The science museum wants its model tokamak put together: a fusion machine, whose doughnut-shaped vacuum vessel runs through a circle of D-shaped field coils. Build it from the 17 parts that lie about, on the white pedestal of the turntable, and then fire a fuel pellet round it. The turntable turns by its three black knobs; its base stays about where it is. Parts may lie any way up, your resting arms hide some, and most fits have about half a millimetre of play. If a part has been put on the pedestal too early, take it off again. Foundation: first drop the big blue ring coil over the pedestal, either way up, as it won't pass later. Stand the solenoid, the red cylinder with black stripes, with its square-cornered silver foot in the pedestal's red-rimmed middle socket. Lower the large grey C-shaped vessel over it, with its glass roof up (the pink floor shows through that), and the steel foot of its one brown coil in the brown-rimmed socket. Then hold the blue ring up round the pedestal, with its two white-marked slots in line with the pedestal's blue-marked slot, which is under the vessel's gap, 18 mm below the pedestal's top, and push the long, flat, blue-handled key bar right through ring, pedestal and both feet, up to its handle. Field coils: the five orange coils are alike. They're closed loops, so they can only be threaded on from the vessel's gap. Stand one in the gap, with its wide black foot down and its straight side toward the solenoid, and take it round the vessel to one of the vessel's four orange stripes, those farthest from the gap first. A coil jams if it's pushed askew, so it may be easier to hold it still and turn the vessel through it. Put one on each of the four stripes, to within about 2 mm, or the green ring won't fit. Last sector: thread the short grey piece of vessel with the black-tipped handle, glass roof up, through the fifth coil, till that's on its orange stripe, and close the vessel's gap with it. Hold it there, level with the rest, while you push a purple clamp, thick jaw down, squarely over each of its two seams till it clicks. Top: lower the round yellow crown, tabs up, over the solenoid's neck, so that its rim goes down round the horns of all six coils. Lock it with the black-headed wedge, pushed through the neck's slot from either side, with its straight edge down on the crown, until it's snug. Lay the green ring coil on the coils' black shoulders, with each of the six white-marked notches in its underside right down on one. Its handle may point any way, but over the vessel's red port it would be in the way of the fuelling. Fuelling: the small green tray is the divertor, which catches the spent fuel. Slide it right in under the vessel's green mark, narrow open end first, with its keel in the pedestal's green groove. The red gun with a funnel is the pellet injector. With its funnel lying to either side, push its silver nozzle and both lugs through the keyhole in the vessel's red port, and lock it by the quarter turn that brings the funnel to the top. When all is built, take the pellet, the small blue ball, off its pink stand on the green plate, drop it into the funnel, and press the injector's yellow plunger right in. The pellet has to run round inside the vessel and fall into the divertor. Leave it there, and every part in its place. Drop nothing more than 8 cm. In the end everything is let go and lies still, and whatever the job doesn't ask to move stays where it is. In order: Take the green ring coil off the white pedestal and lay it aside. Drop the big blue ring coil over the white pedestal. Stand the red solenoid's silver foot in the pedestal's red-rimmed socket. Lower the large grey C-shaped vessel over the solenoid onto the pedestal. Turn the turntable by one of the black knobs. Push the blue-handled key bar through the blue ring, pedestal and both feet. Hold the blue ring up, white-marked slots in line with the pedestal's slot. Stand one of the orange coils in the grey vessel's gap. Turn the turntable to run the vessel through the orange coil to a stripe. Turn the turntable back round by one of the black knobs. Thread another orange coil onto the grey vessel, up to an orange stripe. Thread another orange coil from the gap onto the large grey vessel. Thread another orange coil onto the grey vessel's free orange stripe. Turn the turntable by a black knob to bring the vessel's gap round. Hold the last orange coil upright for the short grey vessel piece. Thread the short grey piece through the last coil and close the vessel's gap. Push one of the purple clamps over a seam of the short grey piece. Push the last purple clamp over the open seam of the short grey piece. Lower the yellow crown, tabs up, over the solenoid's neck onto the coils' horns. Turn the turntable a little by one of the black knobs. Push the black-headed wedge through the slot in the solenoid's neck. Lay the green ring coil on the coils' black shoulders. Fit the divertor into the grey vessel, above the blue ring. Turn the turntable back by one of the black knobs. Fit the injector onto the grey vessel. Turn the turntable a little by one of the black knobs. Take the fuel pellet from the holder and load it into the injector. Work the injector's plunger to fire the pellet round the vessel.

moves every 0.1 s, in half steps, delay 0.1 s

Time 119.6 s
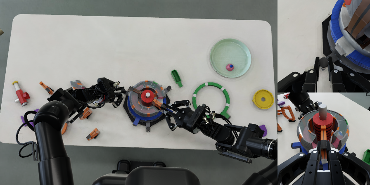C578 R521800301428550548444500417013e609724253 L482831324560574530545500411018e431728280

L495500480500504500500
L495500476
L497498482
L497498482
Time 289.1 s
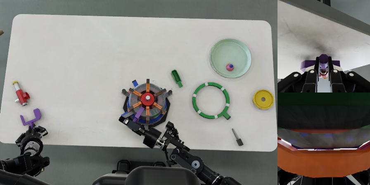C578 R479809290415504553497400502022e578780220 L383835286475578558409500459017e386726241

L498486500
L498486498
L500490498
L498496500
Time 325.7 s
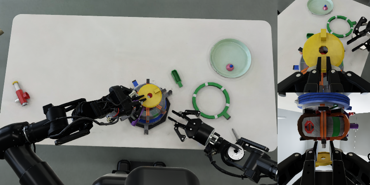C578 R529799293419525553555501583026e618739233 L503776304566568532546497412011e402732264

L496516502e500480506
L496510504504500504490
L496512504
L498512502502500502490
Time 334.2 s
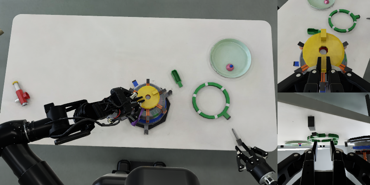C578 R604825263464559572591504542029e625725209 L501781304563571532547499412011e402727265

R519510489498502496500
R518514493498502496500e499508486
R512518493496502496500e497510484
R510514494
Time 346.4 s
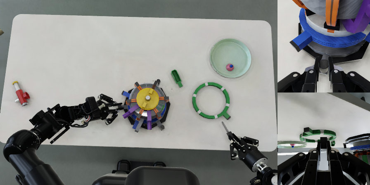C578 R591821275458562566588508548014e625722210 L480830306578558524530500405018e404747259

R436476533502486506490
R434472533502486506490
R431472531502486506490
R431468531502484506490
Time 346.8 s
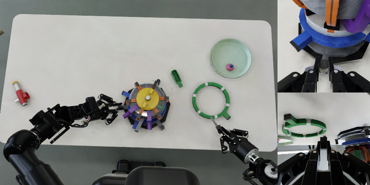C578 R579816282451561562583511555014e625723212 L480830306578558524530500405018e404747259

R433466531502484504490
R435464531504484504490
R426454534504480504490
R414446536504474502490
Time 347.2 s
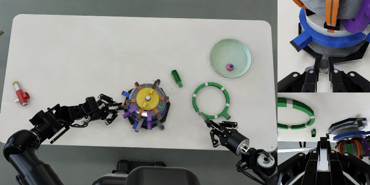C578 R566810287443560556575512565014e625724215 L480830306578558524530500405018e404747259

R410434536506472500490
R412428534506470498490
R413424526506470496490
R415420522506470494490
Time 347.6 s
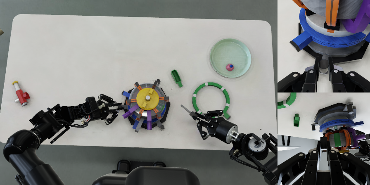C578 R549797293434561545561509579014e624725222 L480830306578558524530500405018e404747259

R411422514506468492490
R410424512507466488490
R428462511506478494490
R453494514504490500490
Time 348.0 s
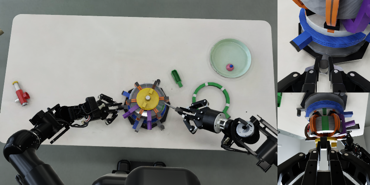C578 R533784296431564533545502589014e621727231 L480830306578558524530500405018e404747259

R472518507
R476514507
R480512505
R484510505500498498490e493498518
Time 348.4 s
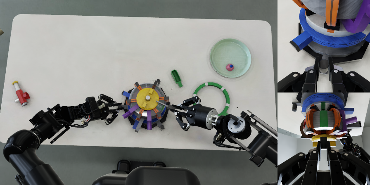C578 R529788297431565532544503590014e619731236 L480830306578558524530500405018e404747259

R486510505e493494518
R484506505
R484506503
R486506501
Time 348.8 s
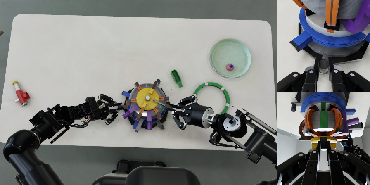C578 R527789298431565532544502590014e618731239 L480830306578558524530500405018e404747259

R492504500
hold
hold
hold
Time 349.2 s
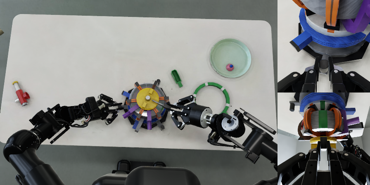C578 R526790298431565532544502590014e617732240 L480830306578558524530500405018e404747259

R496504500
R494506500502502500490
R494504500
R492502498
R490500502
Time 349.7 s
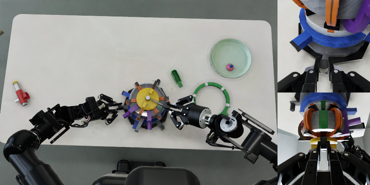C578 R525790299432565533545501589014e617732240 L480830306578558524530500405018e404747259

R488500505e493492514
R484500505e493490518
R486498507
R484498507
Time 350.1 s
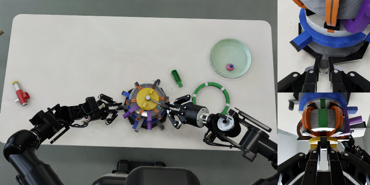C578 R523791300432565533545501590014e616732243 L480830306578558524530500405018e404747259

R486500507
R484500505
R486500505
R484500507
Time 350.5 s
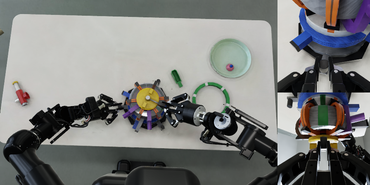C578 R520791301432565533545501590014e614733245 L480830306578558524530500405018e404747259

R484500507e491490518
R490500502e495484514
R492498504
R488500507
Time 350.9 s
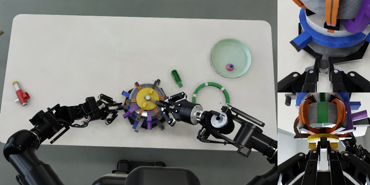C578 R518791302432565533545501590014e613732248 L480830306578558524530500405018e404747259

R490500504
R490500502
R488500505
R488498505e493490512
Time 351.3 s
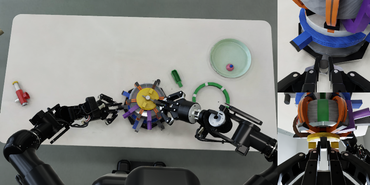C578 R516791303432565533545501590014e611732249 L480830306578558524530500405018e404747259

R488498505e493486514
R488500505
R490500502
R490500502
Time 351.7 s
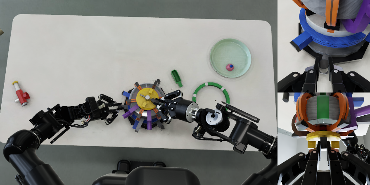C578 R514791304432565533545501590014e610731252 L480830306578558524530500405018e404747259

R486498505
R488498505
R494498502
Re498490504
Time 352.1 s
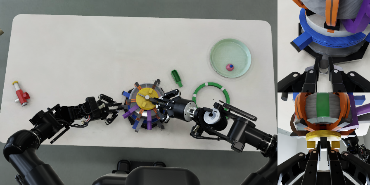C578 R513791305432565533545501589014e609731253 L480830306578558524530500405018e404747259

Re498490504
hold
hold
hold
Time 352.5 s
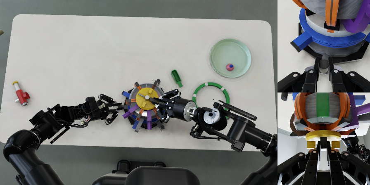C578 R513791305432565533545502590014e608730253 L480830306578558524530500405018e404747259

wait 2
R498498500
R496498500
R496498500
R496500502
R496500500
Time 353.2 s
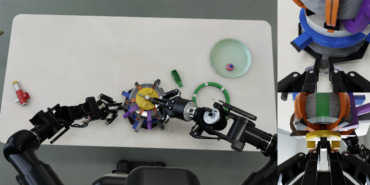C578 R512791305432565533545502590014e608730253 L480830306578558524530500405018e404747259

R500500500
hold
R502500500
R504500498
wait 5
R500502500
R500502500500500500514
R500502500500500500509
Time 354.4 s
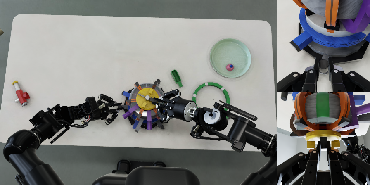C578 R513791305431565533544502590015e609730253 L480830306578558524530500405018e404747259

R502502500500500498506
R502506500
R502504500
hold
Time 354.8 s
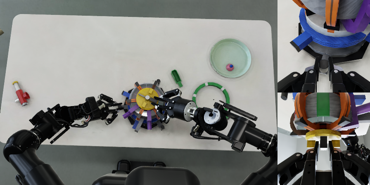C578 R513791305432565533544501590022e609730252 L480830306578558524530500405018e404747259

R514492493
R525480489
R531472488
R531470488
R533470488502498496500
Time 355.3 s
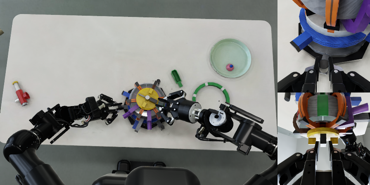C578 R518786302432565533544501590022e612725249 L480830306578558524530500405018e404747259

R534468490502494490500e515452483
R544478490503488480500e510442490
R553488487505482470500
R564502489500484466507
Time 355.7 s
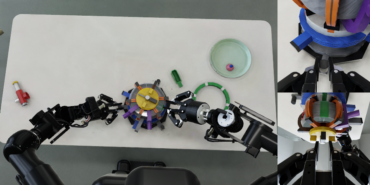C578 R525783299437572528537496593022e615718247 L480830306578558524530500405018e404747259

R564510491498486466507
R566522493492490466500
R566528493488494469500e485458513
R540518496493496480500e485460513
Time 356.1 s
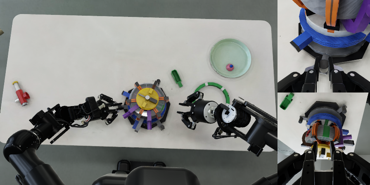C578 R538786296454587520527492596029e614711247 L480830306578558524530500405018e404747259

R538520496491498480500
R548534490485500475500
R538528494487500481500
R534530494487502483500e471476525
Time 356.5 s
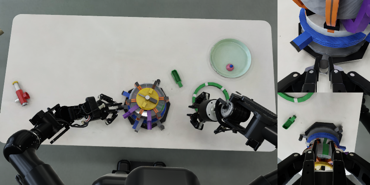C578 R547792295468594512525496597029e610706250 L480830306578558524530500405018e404747259

R546542492483504475500e462474534
R536532496489502479500
R532532498489502481500
R544546496485504475500
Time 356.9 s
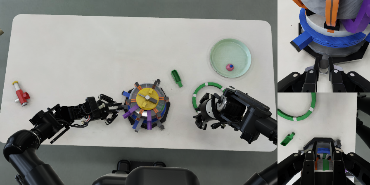C578 R555799294482598503527502596029e604703256 L480830306578558524530500405018e404747259

R534534496489502481500
R530534501491502478500e446488535
R540548504491504470500e426492546
R532536506495500476500
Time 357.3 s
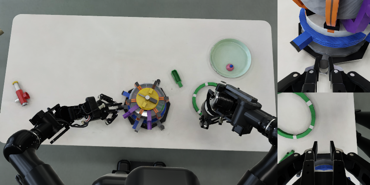C578 R564809293502600494531506595029e594702264 L480830306578558524530500405018e404747259

R523540511497498478500
R525552515497500474500
R522552509497498476500
R514544505497498484500
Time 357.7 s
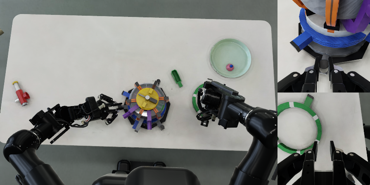C578 R569817296516598492531503595029e583705270 L480830306578558524530500405018e404747259

R506540502500498492500e457522516
R502534500e463514512
R506526502500498494500
R504522502
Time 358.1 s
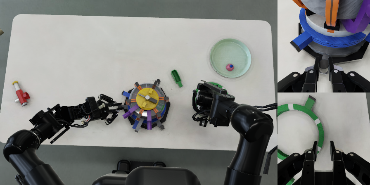C578 R570824296522597492530501595029e575709273 L480830306578558524530500405018e404747259

R502520498
R502516498e468504506
R500514500500500498500e460500506
R504512506502496494500
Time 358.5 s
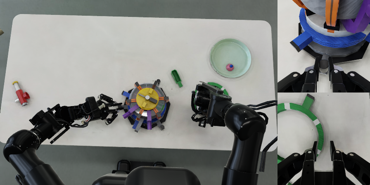C578 R571828296523597491531501595029e571712274 L480830306578558524530500405018e404747259

R500514504
R500510498
hold
hold
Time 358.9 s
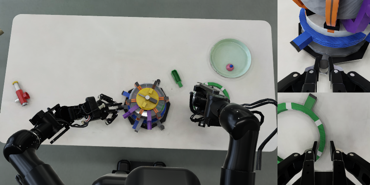C578 R571830296525597492530500596029e569713275 L480830306578558524530500405018e404747259

hold
R504516500
R510530500
R512534497
R510530498
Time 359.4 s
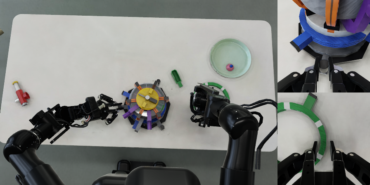C578 R572834296524597492530500596029e568716275 L480830306578558524530500405018e404747259

R506524498e486518503
R506520498e484514501
R504510500
hold
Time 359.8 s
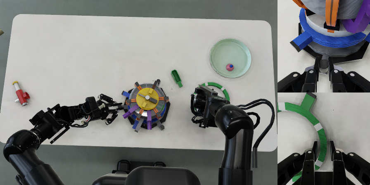C578 R574838296525597492529500596029e567719275 L480830306578558524530500405018e404747259

R498500500500500500471
R498500500500500500471
R500500500500500500483
R500500500500500500487
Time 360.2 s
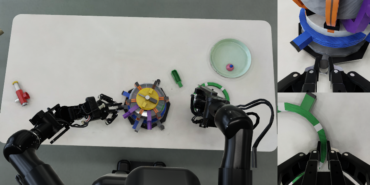C578 R573838296525597492529500596014e567719275 L480830306578558524530500405018e404747259

R500500500500500500487
R500500500500500500487
R500492500
R500482500
R502470502
R502462502
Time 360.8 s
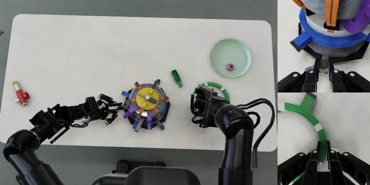C578 R573835296525597492529500596013e567717275 L480830306578558524530500405018e404747259

R502476502
R500490502
hold
hold
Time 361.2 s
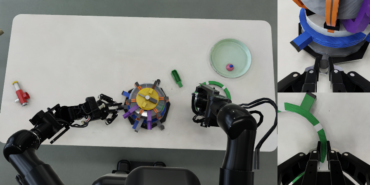C578 R573832296525597493529500596013e567713275 L480830306578558524530500405018e404747259

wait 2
R501484514504496500490
R499468528508490502490
R499454558514480505490
R498448576518474507490
R496448578522472507490
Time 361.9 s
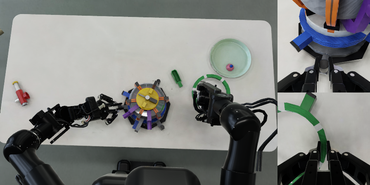C578 R573826304522597502519494598013e568708274 L480830306578558524530500405018e404747259

R494450572520470507490
R491450569518470507490
R489448567518470507490
R485448559518468505490
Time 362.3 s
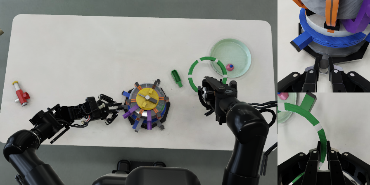C578 R570814320513597521495479598013e571700272 L480830306578558524530500405018e404747259

R485446555518468505490
R482446549516468505490e519472485
R484446547516468503490
R478446539514466505490
